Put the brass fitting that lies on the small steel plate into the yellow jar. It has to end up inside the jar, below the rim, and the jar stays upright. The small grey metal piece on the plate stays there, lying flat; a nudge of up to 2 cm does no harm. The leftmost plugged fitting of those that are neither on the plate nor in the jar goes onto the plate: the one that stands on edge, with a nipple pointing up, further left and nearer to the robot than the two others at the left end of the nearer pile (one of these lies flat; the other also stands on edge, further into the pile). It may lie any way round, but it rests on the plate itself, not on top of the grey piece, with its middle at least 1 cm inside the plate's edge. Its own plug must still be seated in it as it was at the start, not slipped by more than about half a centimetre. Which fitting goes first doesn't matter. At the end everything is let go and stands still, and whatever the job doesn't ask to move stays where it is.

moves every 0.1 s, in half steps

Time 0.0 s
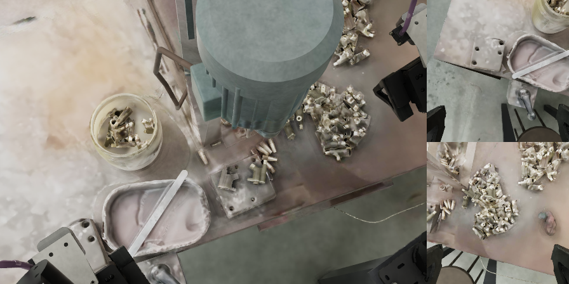C572 R569679336472588539583501555090 L454679261471587539582502558090

L522516514502506501500
L542530528504514500500
L560540542508518502491
L560532546512518506491
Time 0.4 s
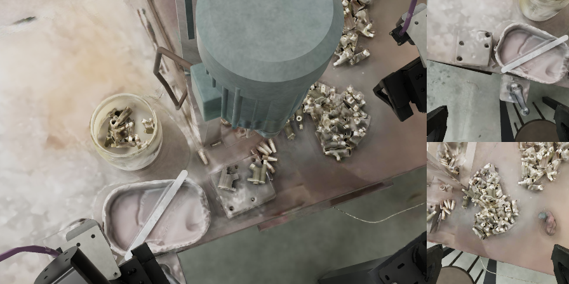C572 R569679336472588539583501555090 L462687264477589539587500550084

L553524550518516509494
L550524552518514509493
L549524554519514507494
L548524556519514507500
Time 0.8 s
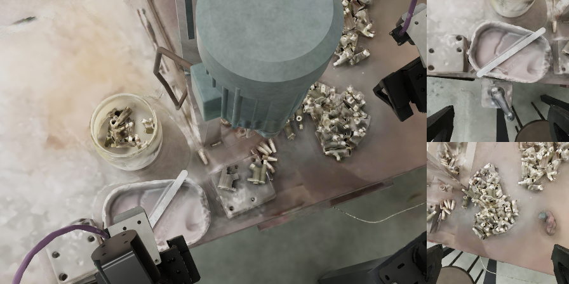C572 R569679336472588539583501555090 L472693270481588544592500540076

L548524556520514506494
L550524557521514506494
L550522557521514506500
L551522558521514506493
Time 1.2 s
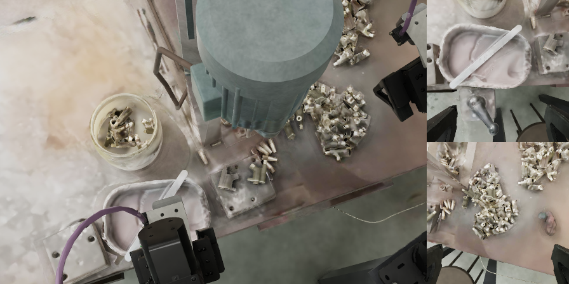C572 R569679336472588539583501555090 L483702277486586549596500528069

L552520560522514505493
L551520562522514505500
L551522562522514505493
L553524563521514504494
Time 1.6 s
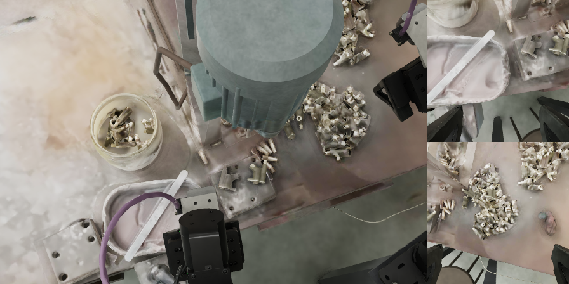C572 R569679336472588539583501555090 L492708282490584554598500518061

L553528563519514503500
L554530566520514501491
L554530566520514501491
L556528567520516501495
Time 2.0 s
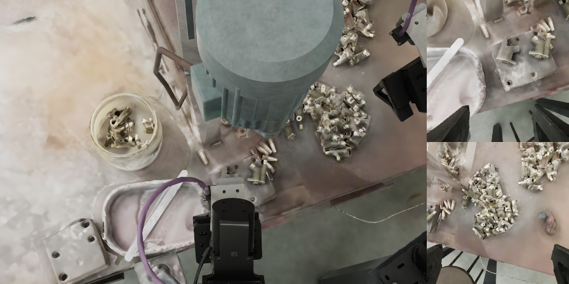C572 R569679336472588539583501555090 L503717290496582557600500506050

L555528568520518501500
L554532570521520499500
L552534569519522498500
L547532567516522499500
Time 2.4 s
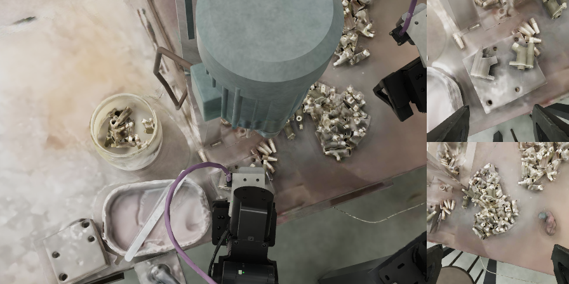C572 R569679336472588539583501555090 L511726297501580559600501497050

L540524563516524499500
L534516556517522497500
L530510547515520497500
L527506536513518497500
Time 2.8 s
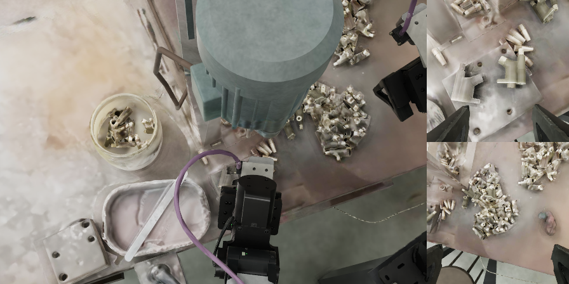C572 R569679336472588539583501555090 L514731304506579561599501489050

L523504530512516499500
L522504527510514498500
L521504524508514497500
L520506522508512497500
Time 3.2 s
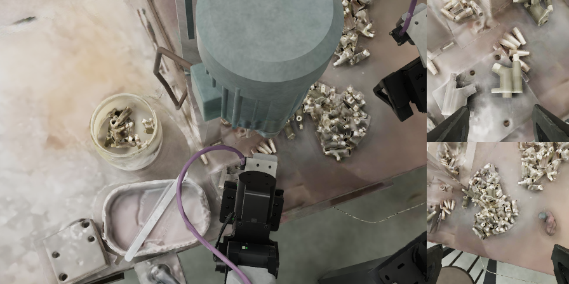C572 R569679336472588539583501555090 L516734306509578562599501484050

L519504523508512497500
L519504523508512497500
L519502521508512497500
L515496519508510497500
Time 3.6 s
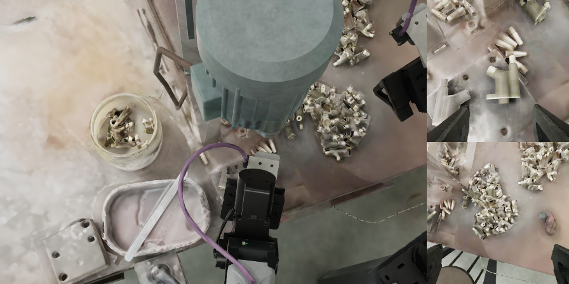C572 R569679336472588539583501555090 L517736307511578561598501481050

L514490516508508497500
L511490514507506499500
L512492513505504498500
L511492514505504498500
L511492514505504498500
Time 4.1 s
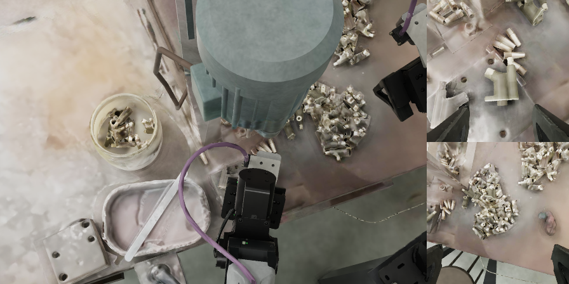C572 R569679336472588539583501555090 L517736307512578562598501480050

L509492513505504498500
L509490513507504499500
L509488513507504499500
L509490513508504497500
L509488513507504499500
L509490513505504498500
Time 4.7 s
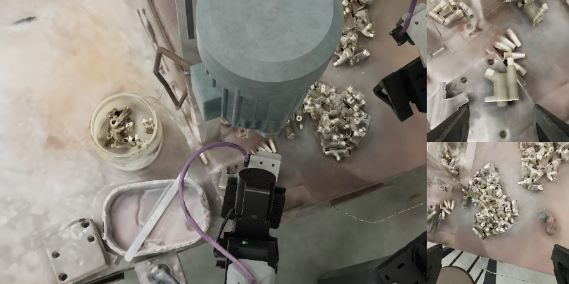C572 R569679336472588539583501555090 L518736308512578562598501480050

L510490512505504498500
L510490512505504498500
L510490512505504498500
L510490512505504498500
L510490512505504498500
L510490512505504498500
L507490513505504498500
L503492511
L503492508
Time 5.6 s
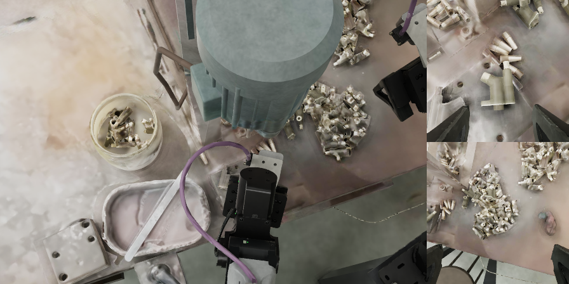C572 R569679336472588539583501555090 L519736308514577563598500478050

L501492507
L499494506
L500494504
L499494506
L499510511503502499500
L500524518503506499500
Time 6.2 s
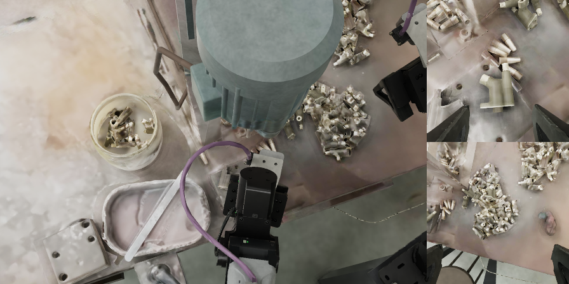C572 R569679336472588539583501555090 L519736309514576563597500477050

L498538521503508499500
L499542520502510501500
L496532516504506500500
L493522514
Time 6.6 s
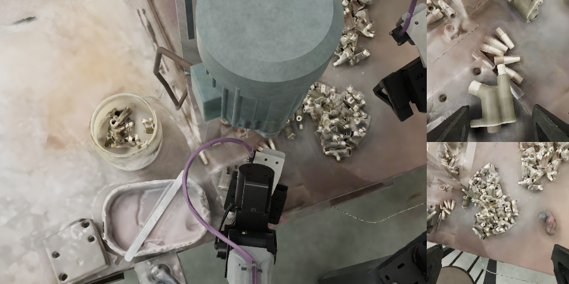C572 R569679336472588539583501555090 L520743312518577562596500472050

L493512510
L493510501
L491510495498498499460
L490512493496498500460
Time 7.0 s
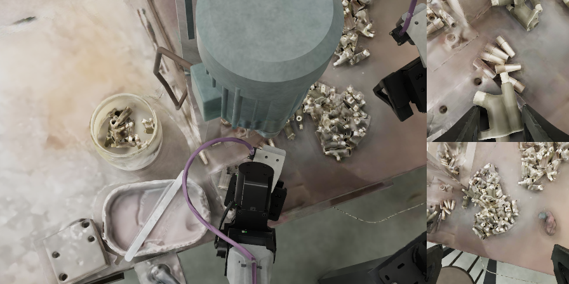C572 R569679336472588539583501555090 L521743313518575564596501471033

L490512493496498500468
L490512493496498500467
L491512491496498500467
R493518496502502501494 L486492484
